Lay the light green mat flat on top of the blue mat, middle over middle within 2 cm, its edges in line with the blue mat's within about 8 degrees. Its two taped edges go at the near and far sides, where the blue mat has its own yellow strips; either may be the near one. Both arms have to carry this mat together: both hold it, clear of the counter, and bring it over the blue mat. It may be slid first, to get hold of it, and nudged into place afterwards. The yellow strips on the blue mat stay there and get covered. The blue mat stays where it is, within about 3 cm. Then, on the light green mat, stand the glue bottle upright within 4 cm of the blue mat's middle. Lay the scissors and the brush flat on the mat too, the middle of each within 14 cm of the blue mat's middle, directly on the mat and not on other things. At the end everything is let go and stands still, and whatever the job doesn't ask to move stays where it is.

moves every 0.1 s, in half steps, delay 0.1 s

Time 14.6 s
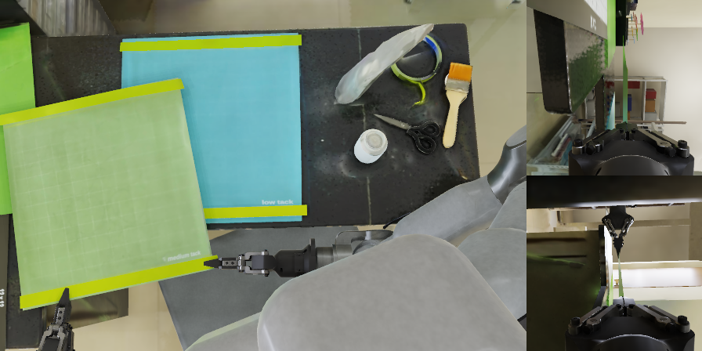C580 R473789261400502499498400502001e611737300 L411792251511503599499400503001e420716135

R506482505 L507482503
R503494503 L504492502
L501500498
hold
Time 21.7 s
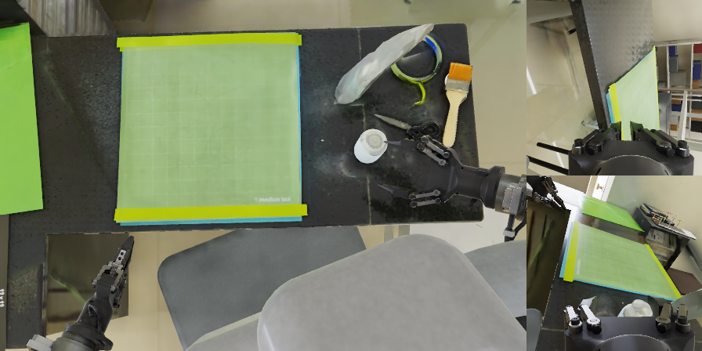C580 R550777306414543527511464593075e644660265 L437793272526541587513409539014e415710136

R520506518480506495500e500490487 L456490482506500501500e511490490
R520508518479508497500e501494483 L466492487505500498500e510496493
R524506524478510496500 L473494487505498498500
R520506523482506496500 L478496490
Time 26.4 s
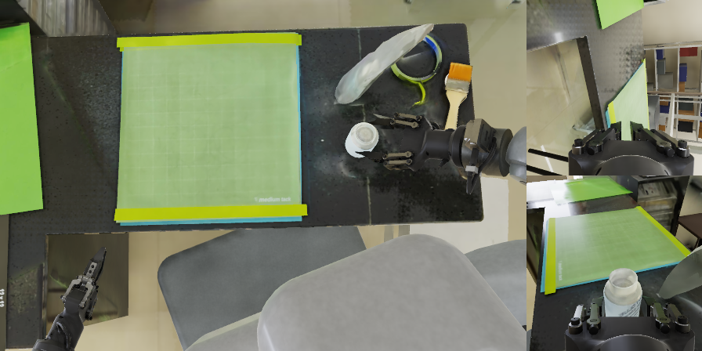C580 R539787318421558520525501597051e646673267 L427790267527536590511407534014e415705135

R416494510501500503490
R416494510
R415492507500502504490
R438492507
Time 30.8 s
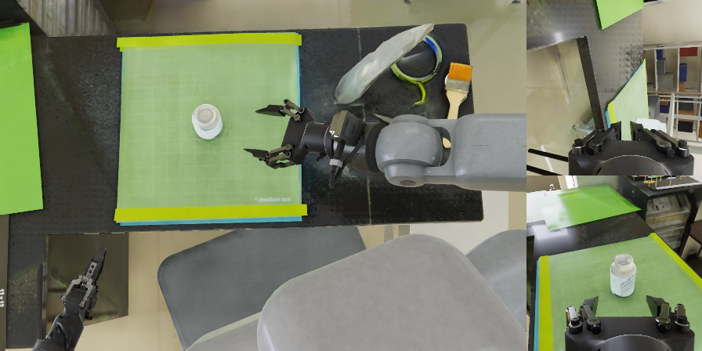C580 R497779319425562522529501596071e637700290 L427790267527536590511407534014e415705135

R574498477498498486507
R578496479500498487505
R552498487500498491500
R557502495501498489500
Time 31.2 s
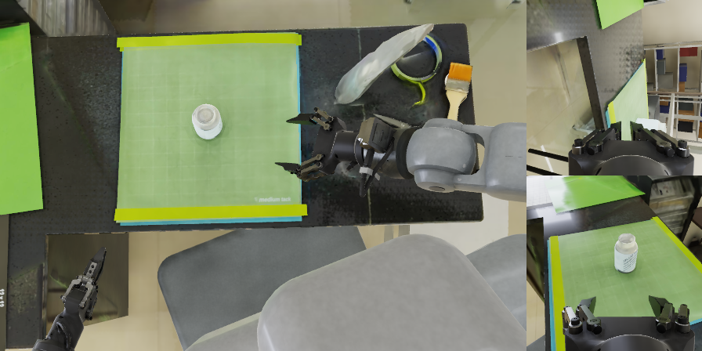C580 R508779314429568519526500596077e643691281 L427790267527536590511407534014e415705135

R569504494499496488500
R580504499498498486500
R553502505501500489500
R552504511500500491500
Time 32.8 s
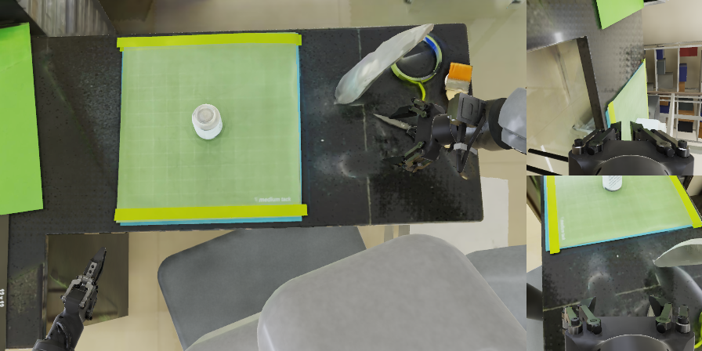C580 R555784318450586509517500599078e648669256 L427790267527536590511407534014e415705135

R566512510499496488500e501496483
R578512516498498486500
R553508509498500490500
R548508511500500491500
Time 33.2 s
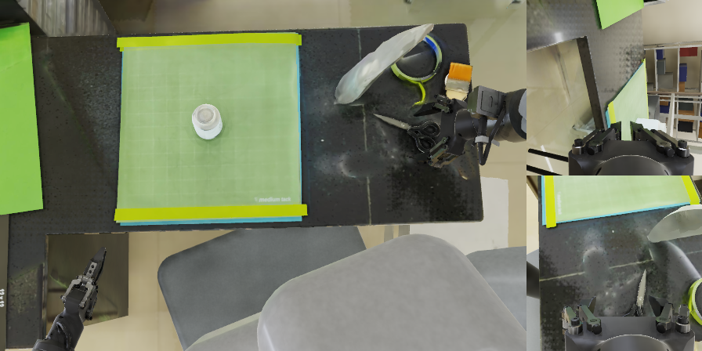C580 R567786320457590506514500599078e648668254 L427790267527536590511407534014e415705135

R548508506499498493500
R549508509499498493500
R543506507499498493500
R532504506499498493500
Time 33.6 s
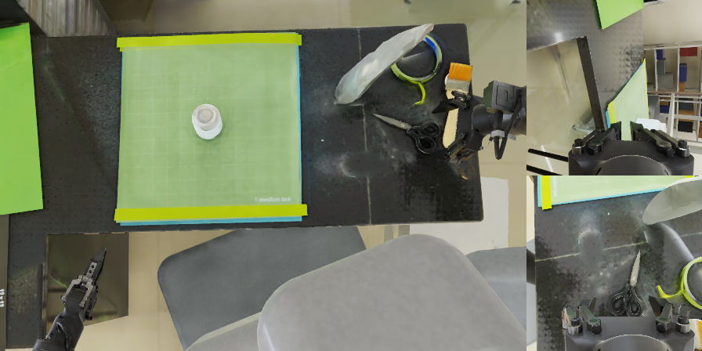C580 R575787321461592504513501599078e648667253 L427790267527536590511407534014e415705135

R526504505
R521504503
R519504502500500496500
R518506499
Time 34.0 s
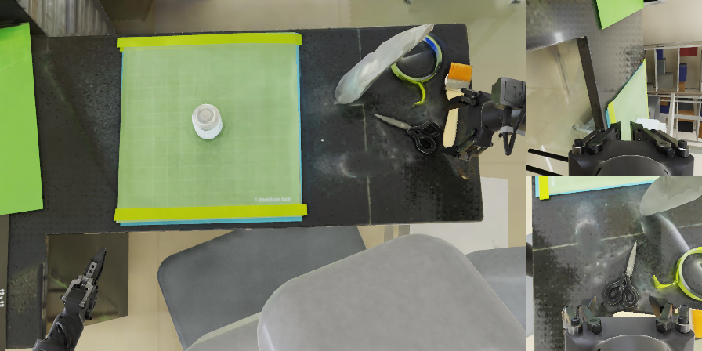C580 R580787322463593504512501599078e647666253 L427790267527536590511407534014e415705135

R515504500
R515504500499500497500
R518504499
R513504500500498496500
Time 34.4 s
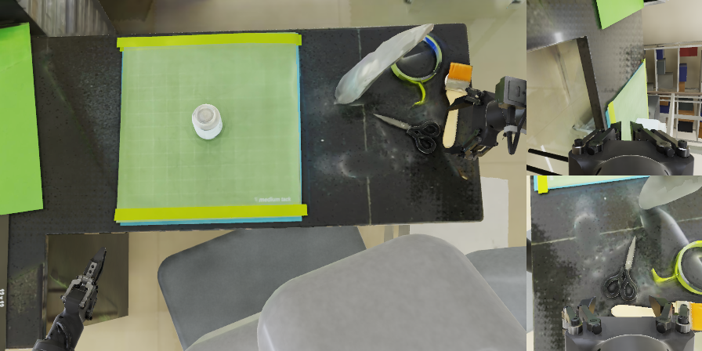C580 R582788322464593504512501599078e647666253 L427790267527536590511407534014e415705135

R509502500
hold
hold
hold
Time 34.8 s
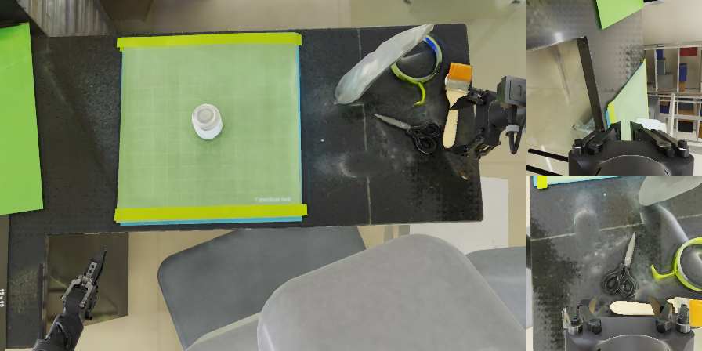C580 R583788323466594503511500599078e647666254 L427790267527536590511407534014e415705135

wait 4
R495512502
R488524501500502500500
R478542501
R472554498499504502500
R475552497
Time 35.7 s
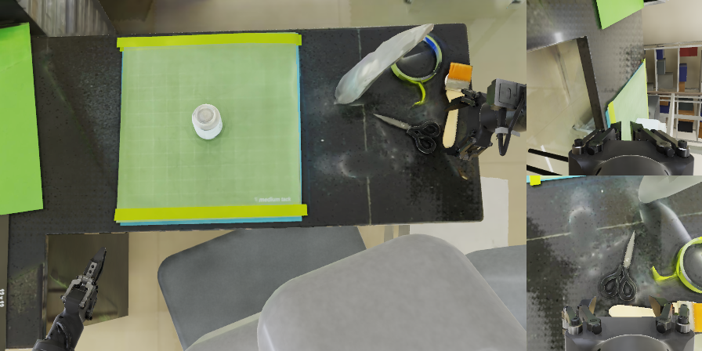C580 R580793324466594505512499599078e648668257 L427790267527536590511407534014e415705135

R480548495
R487532499
R493520497
R498510499498500499464
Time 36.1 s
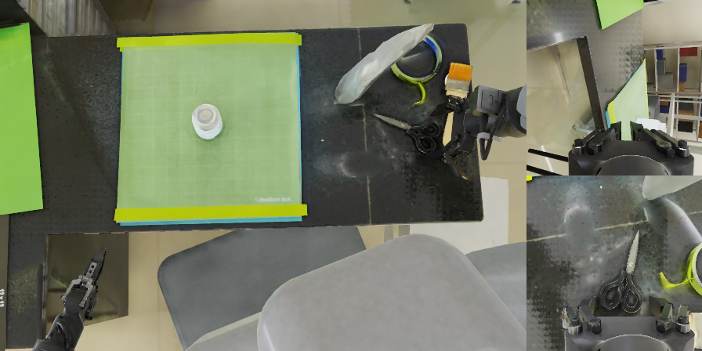C580 R577801323465594504513500599078e648673262 L427790267527536590511407534014e415705135

R500506500498500499464
R500502500500500500475
R502502501500500500481
R502502501500500500481
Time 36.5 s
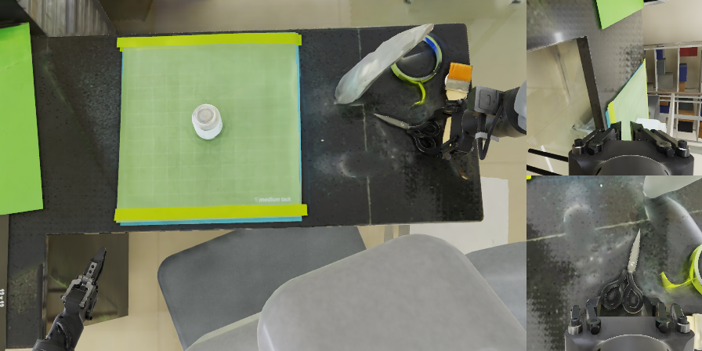C580 R577802323466594504513501599061e648673263 L427790267527536590511407534014e415705135

R502502501500500500481
R502486501
R500470500
R500448504
R498438504
R499460506
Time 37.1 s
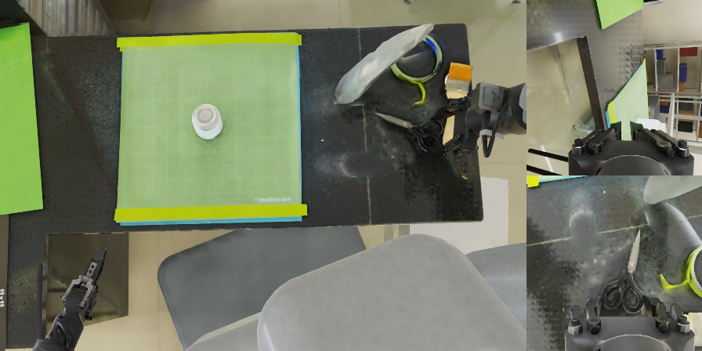C580 R577795322466594503513502599061e648671260 L427790267527536590511407534014e415705135

R500484504
hold
hold
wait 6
R486500496500496500490
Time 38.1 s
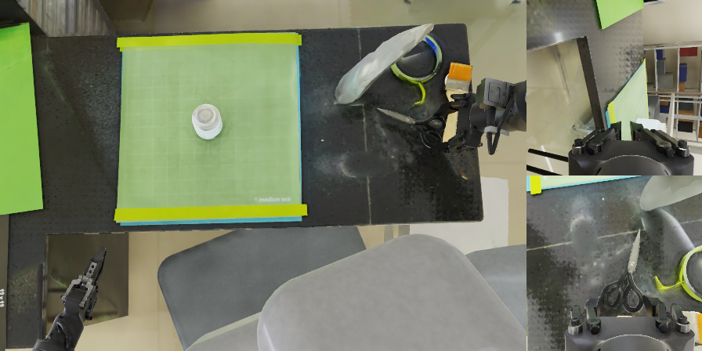C580 R577792323466594504513501599061e648670258 L427790267527536590511407534014e415705135

R475498493500490500490
R449498486500478500490
R434498481500472500490
R442498482499478502490
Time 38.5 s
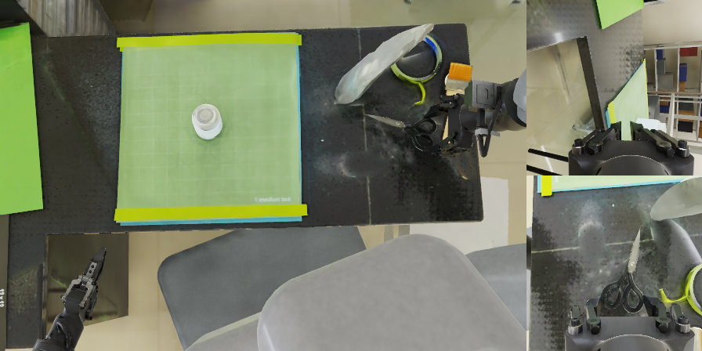C580 R569791321466594499501501600061e648673261 L427790267527536590511407534014e415705135

R442498482501478503490
R437500480500474500490
R433498478500474500490
R430498481501472503490
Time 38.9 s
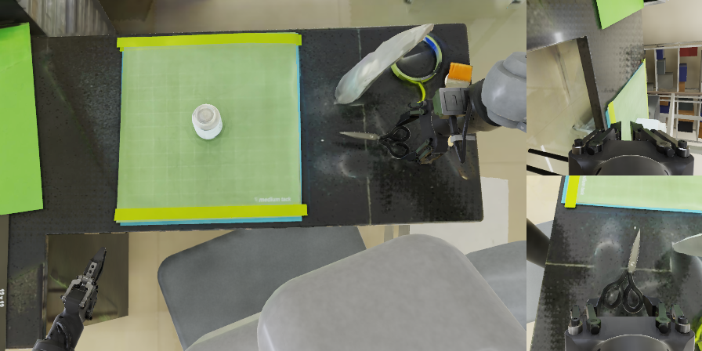C580 R559791318466594495487501599061e647678268 L427790267527536590511407534014e415705135

R428498480499470502490
R433498483499474502490
R428498489501474503490
R425500492502472501490
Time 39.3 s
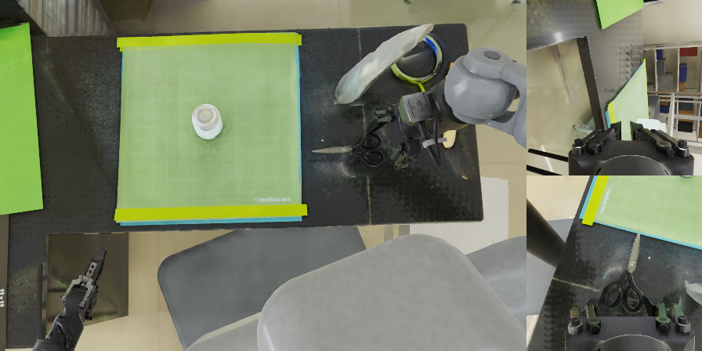C580 R545790313469594487466501594061e644689279 L427790267527536590511407534014e415705135

R429498496501474503490
R427500502501474503490
R425504510499472502490
R428502509499474502490
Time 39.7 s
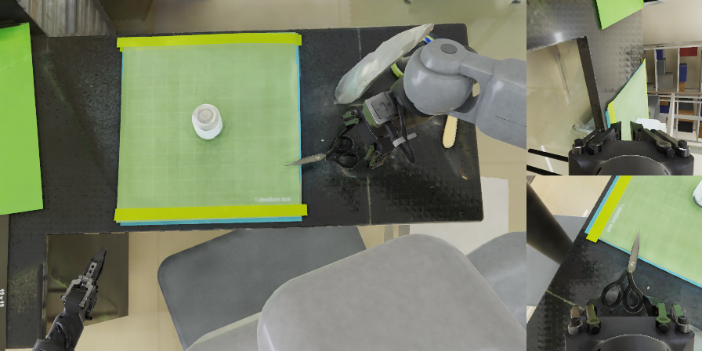C580 R534791313471594482451501587061e638699289 L427790267527536590511407534014e415705135

R427502510501474503490
R422504508501472503490
R429506505499474502490
R429508505499474502490e431516565
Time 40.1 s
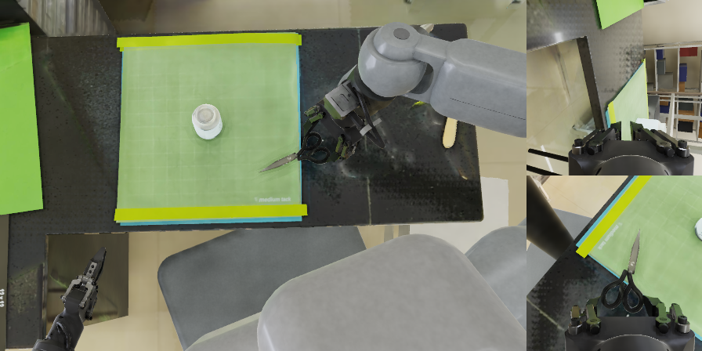C580 R520791315474594477436501576061e626709302 L427790267527536590511407534014e415705135

R426510508502472501490e423508568
R441506508502480501490
R454518503500486500490
R464536501500488500490
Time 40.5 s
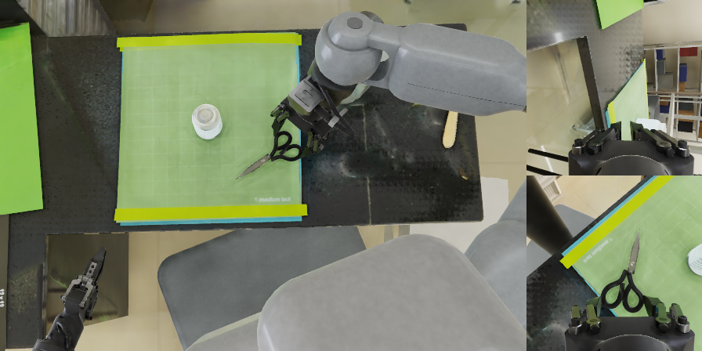C580 R507793316478594473424500565061e614711313 L427790267527536590511407534014e415705135

R472542498500492500490e465500524
R482542496e476494518
R496526500
R496514498
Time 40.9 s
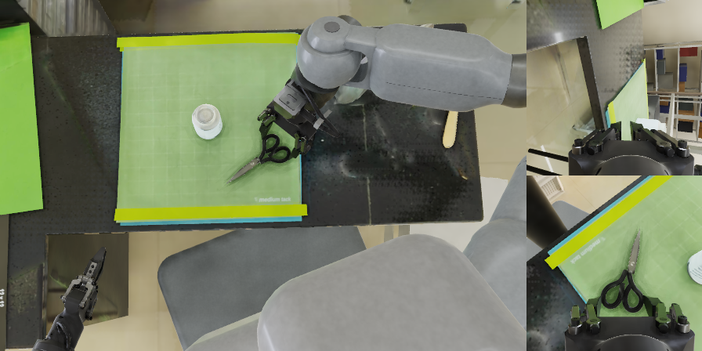C580 R503800316479594473422500562061e609712316 L427790267527536590511407534014e415705135

R498508499500500500514
R498506499500500500512
R502490501500500500510e499480506
R504474502e503470508
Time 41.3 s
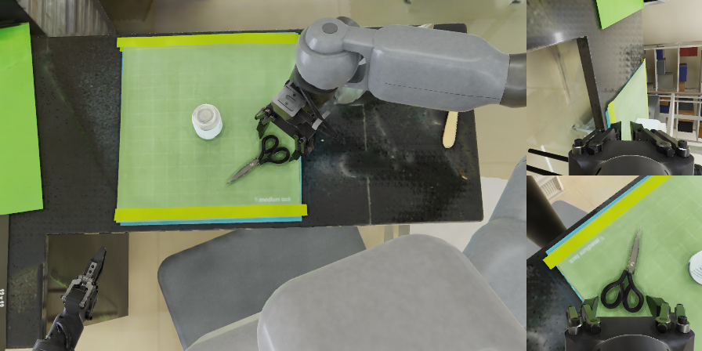C580 R503800316478594472422500562071e609711316 L427790267527536590511407534014e415705135

R537444501
R567424493
R549450498
R517484506
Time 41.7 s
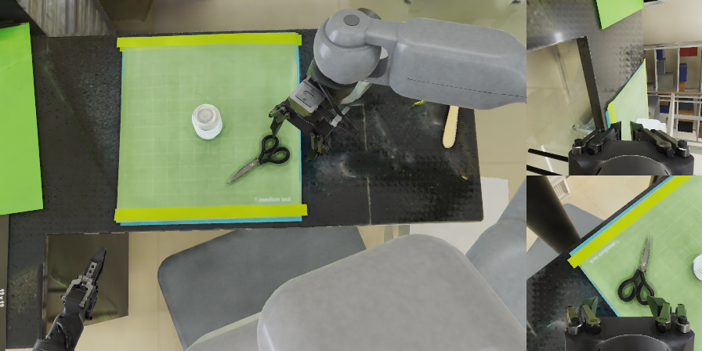C580 R510789315479594472422501562072e615705314 L427790267527536590511407534014e415705135

hold
hold
hold
R514500502501498498500
R529498504503496497500
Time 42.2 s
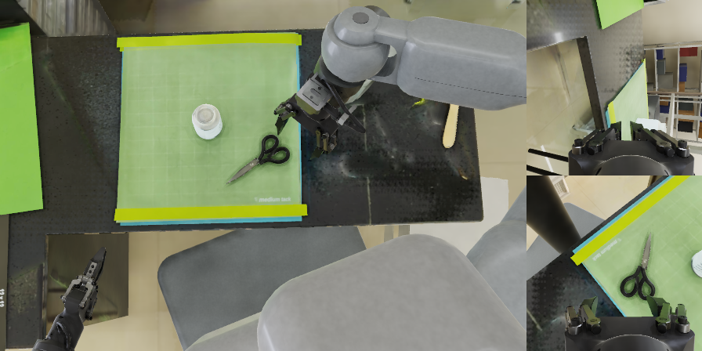C580 R512788315479594473421500562072e618703312 L427790267527536590511407534014e415705135

R553496509506492496494
R570494510509490495494
R567496511509494495500e541464468
R568494509506494496493e539464467
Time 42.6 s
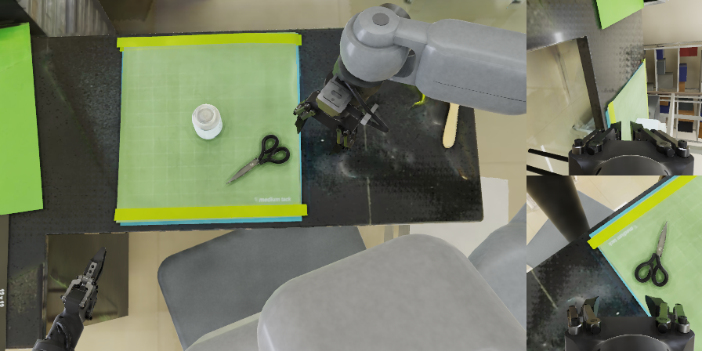C580 R523787316483596476417499556067e624700307 L427790267527536590511407534014e415705135

R574492512507492494494
R577492514510492493500
R548496506505494498500
R548496506505494498494
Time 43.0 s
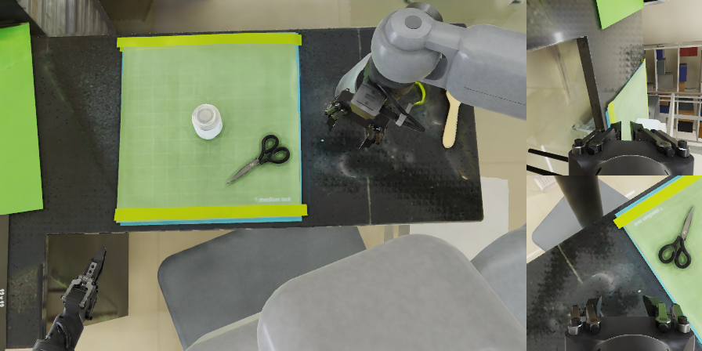C580 R535786318486597480414499551062e631695300 L427790267527536590511407534014e415705135

R564496510507492494494
R576494511509492495500
R549496507505496498500
R552496506504496495495
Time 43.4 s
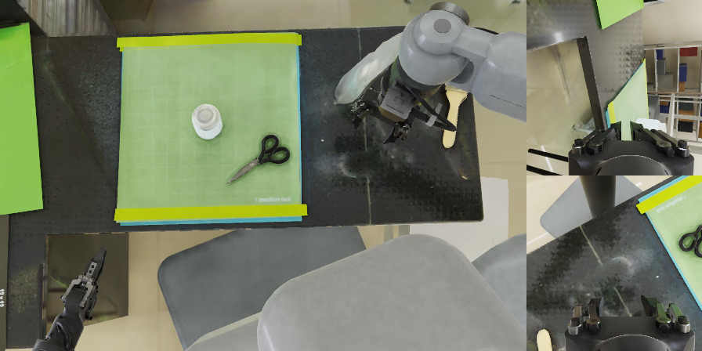C580 R546784319489598484411498546056e637693292 L427790267527536590511407534014e415705135

R564496510507492494495
R574494512509492495500
R548496506505496498500
R549500514505496498500
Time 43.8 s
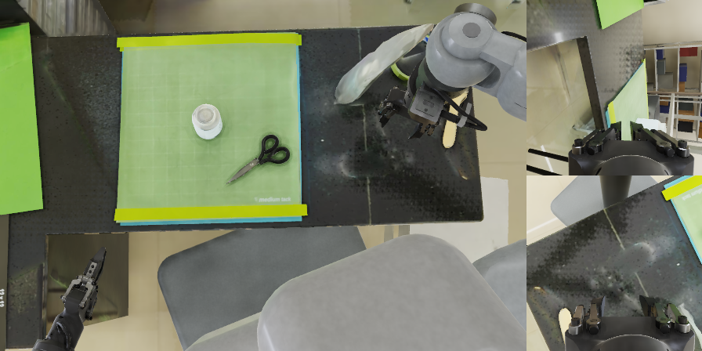C580 R557784321493599487409499540052e642691284 L427790267527536590511407534014e415705135

R559502525506492496500
R570502530509494495500
R567506537509494495500
R562508542506494496500
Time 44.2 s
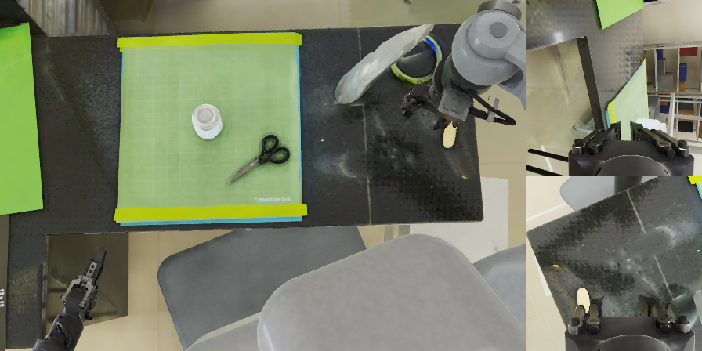C580 R568784325496600492406499534052e645690277 L427790267527536590511407534014e415705135

R561512545506494496500
R539508529
R534508522503500499500
R532510526503496497500
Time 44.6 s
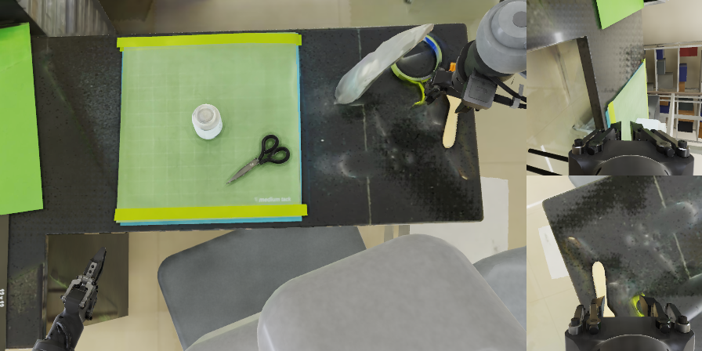C580 R578785333497600496404499529052e646689274 L427790267527536590511407534014e415705135

R537510526
R527508519501498498500
R523506517503498499500
R518506513
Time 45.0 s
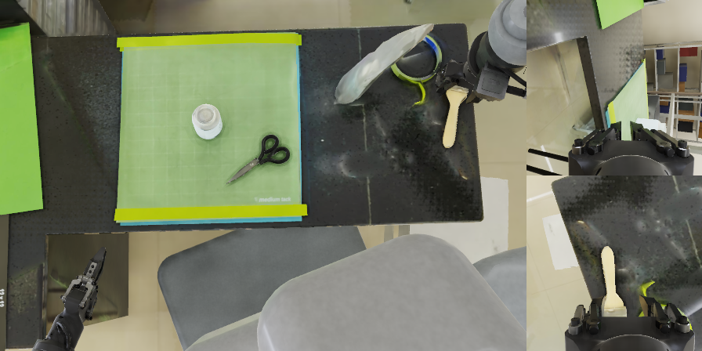C580 R583786337499600498404500527052e646689273 L427790267527536590511407534014e415705135

R517506510501498498500
R514506508
R512504508
R512504508
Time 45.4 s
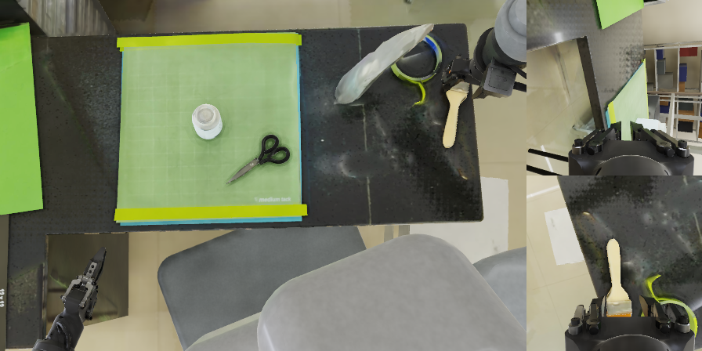C580 R586787339500600499403500526052e646689273 L427790267527536590511407534014e415705135

R511504509503498499500
R509504509
R508504502
R504504500
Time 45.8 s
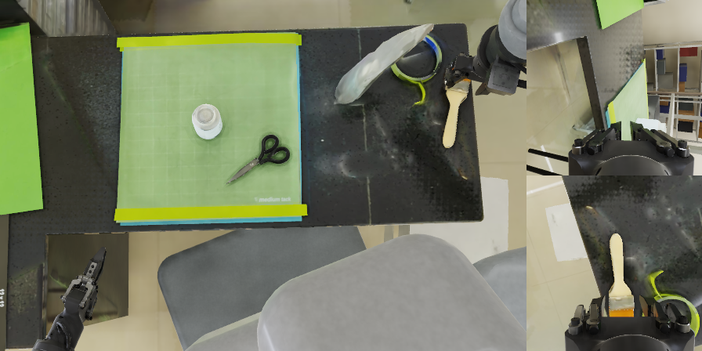C580 R588787341500600500403500525052e647689272 L427790267527536590511407534014e415705135

R504502500
hold
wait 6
R496510489
R494520480500498500500
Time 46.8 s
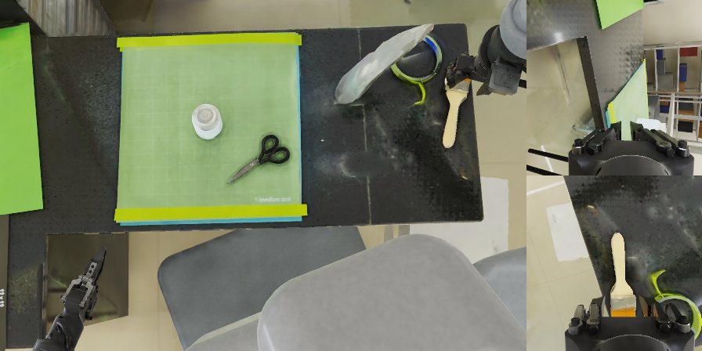C580 R588788341500600500403500525052e647689272 L427790267527536590511407534014e415705135

R492536465498494499500
R491546458
R493550468
R498548481498498499500
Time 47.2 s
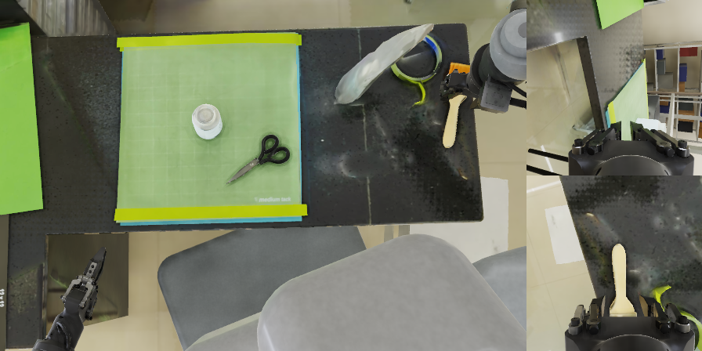C580 R587796335500600500403500523052e647688272 L427790267527536590511407534014e415705135

R499534493
R497522497
R497510501500500500462
R498504499500500500462
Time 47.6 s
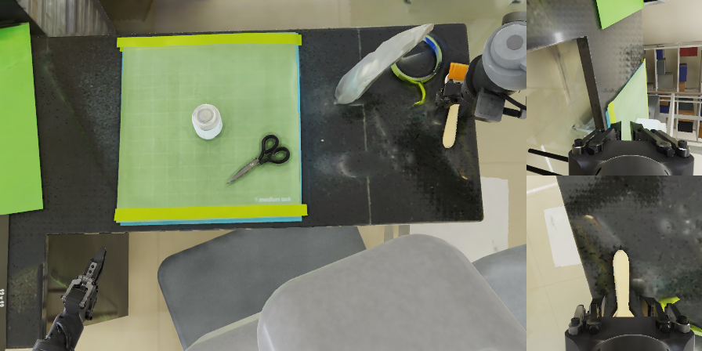C580 R587801334501600499403501522041e646688273 L427790267527536590511407534014e415705135

R497500501502500501473
R497500501502500501483
R498500499499500502483
R498500499500500500483
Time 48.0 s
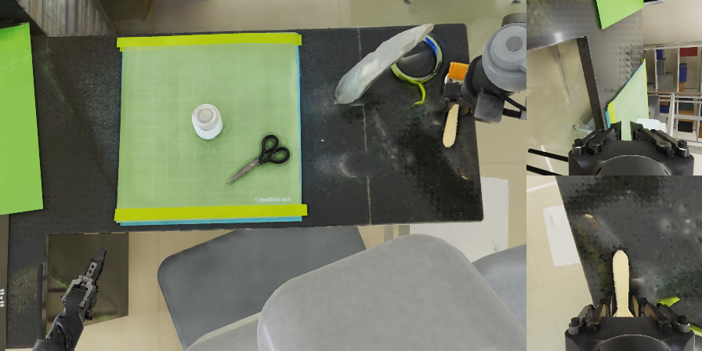C580 R587801334500600500402500522032e646688273 L427790267527536590511407534014e415705135

R500484500
R498468499
R497450505
R497440505
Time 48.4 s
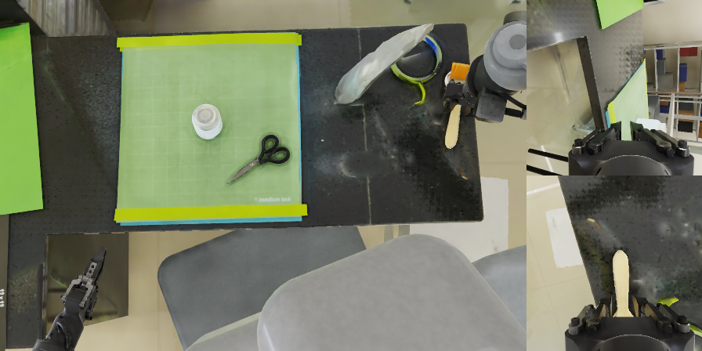C580 R587796333501600499402501522032e647688271 L427790267527536590511407534014e415705135

R497460507
R497484507
R499496502
R499496502
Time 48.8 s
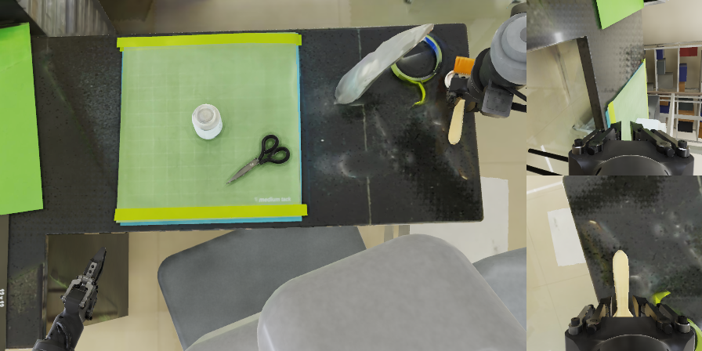C580 R587792333501600500403501522032e647688269 L427790267527536590511407534014e415705135

R498496504
R499496502
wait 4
R486498492499502502490
R475496482
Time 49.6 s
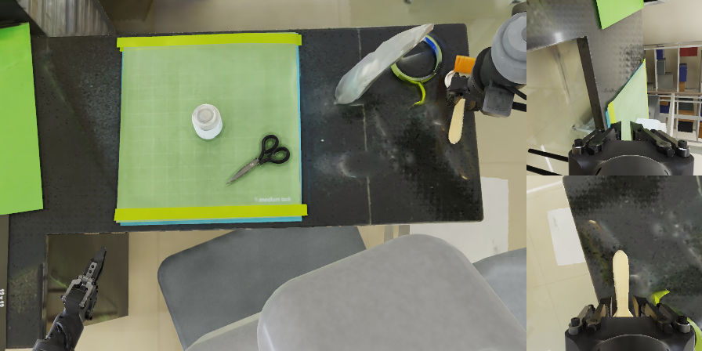C580 R586791333500600500403500523032e647688270 L427790267527536590511407534014e415705135

R457494469497506501490
R442492463497508501490
R438492463497504501490
R438492463497504501490
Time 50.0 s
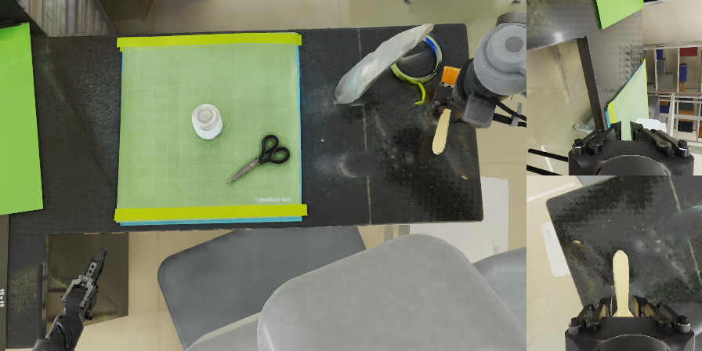C580 R578790327500600498404500528032e647688271 L427790267527536590511407534014e415705135

R435492464499506502490
R432492462499506502490
R453494474
R452494476499502502490
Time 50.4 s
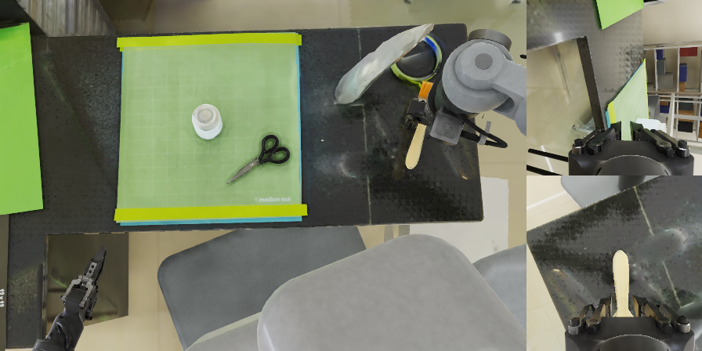C580 R565788319499600497406500533032e644690278 L427790267527536590511407534014e415705135

R443492471497508501490
R430490466497506501490
R450494479
R448494478499502502490
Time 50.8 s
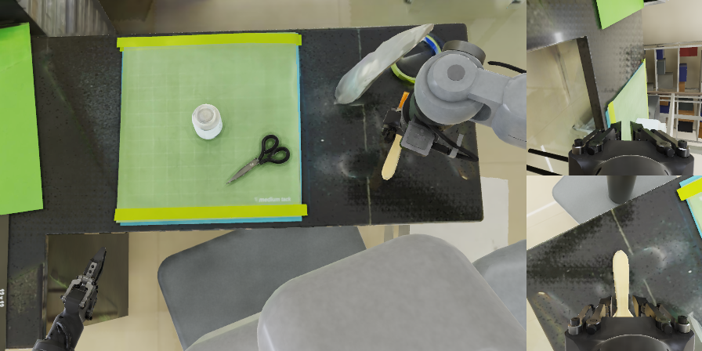C580 R555787314498600496407500538032e641692285 L427790267527536590511407534014e415705135

R439492474499506502490
R428490469499504502490
R450494479
R449494481497502501490
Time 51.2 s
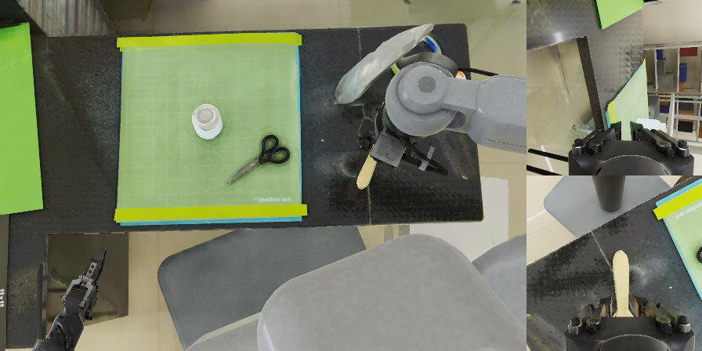C580 R545785310498600496410500543032e636694294 L427790267527536590511407534014e415705135

R438492478497508501490
R426492475499506502490
R451494482
R450498495497502501490e453486549
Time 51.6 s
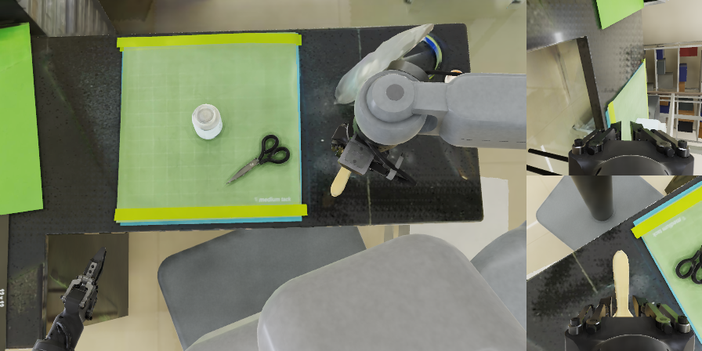C580 R533784306497600494412500547032e626695305 L427790267527536590511407534014e415705135

R437502504497508501490e437482561
R434502509500506500490
R438508520500504500490
R439514536499504502490
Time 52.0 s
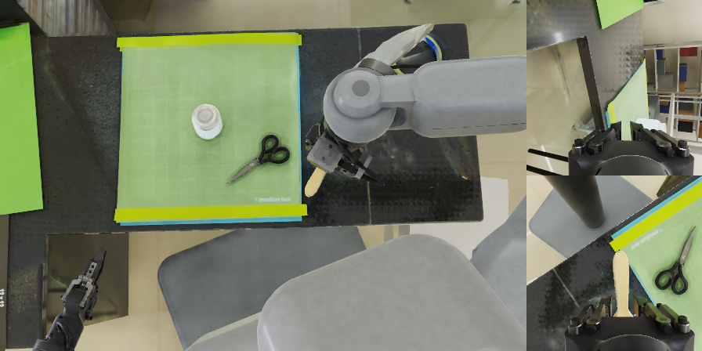C580 R523784307496600493414500552032e617694314 L427790267527536590511407534014e415705135

R438516544499506502490e439484542
R461510528e456474528
R466508535501504498490
R456512544500506500490
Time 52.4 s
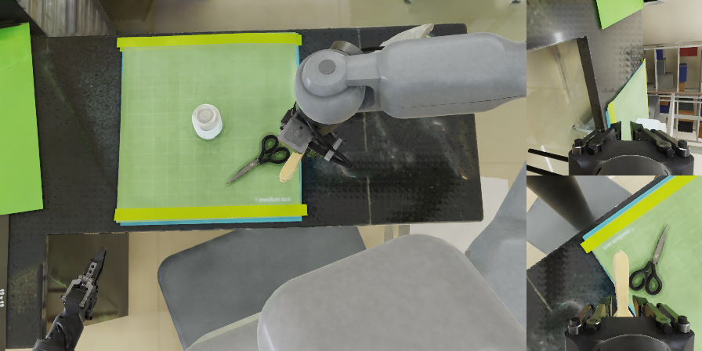C580 R513786313495600492416500555032e607692320 L427790267527536590511407534014e415705135

R445516552499508502490
R463512532e460486519
R464514534500504500490e458480520
R459516547501504498490
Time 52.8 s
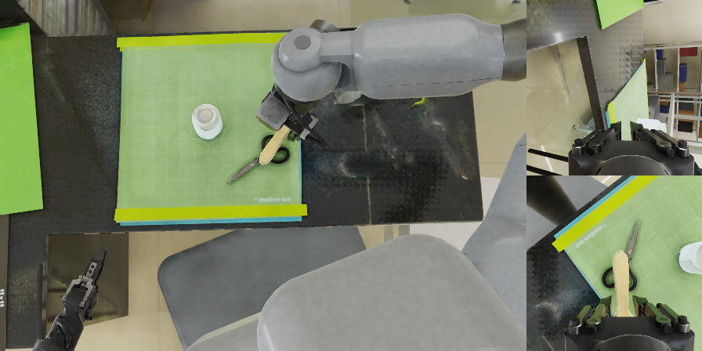C580 R505789321494599491419500559032e600692325 L427790267527536590511407534014e415705135

R449516554500506500490
R469512530
R473518521500504500490
R472524518e464494512
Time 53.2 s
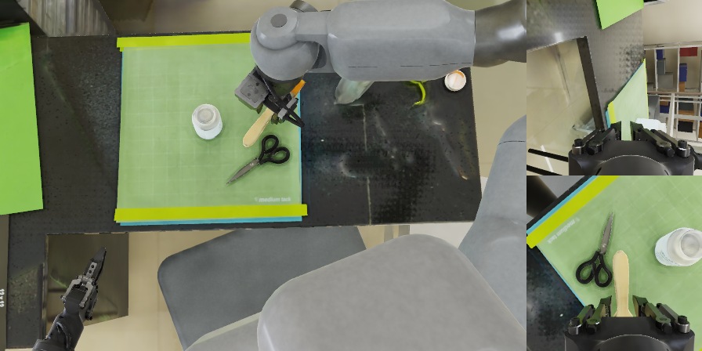C580 R498792330494599491421500561032e591691328 L427790267527536590511407534014e415705135

R471524520e464492512
R486516516500500500490
R490518507
R495522502
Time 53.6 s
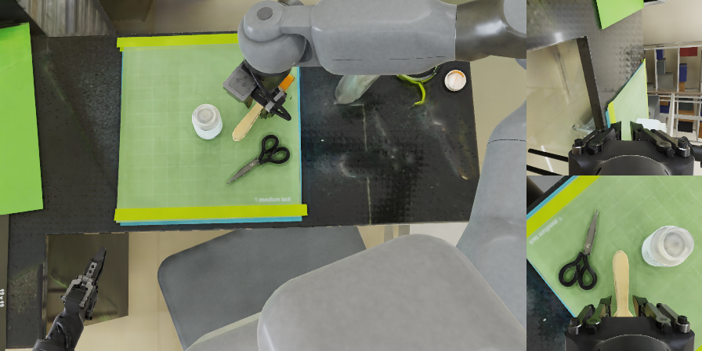C580 R493795333493599491422500562032e586691329 L427790267527536590511407534014e415705135

R494522499
R496520500
R497518501e485494504
R499514502e488490503
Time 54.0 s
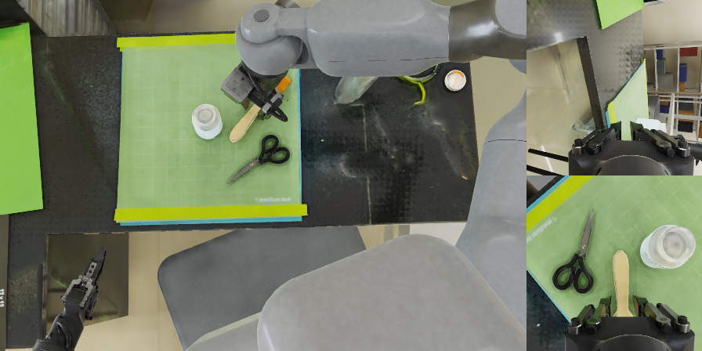C580 R492798332492599490422500562032e585692330 L427790267527536590511407534014e415705135

R499510502
R497512501
R497514501
R500512500
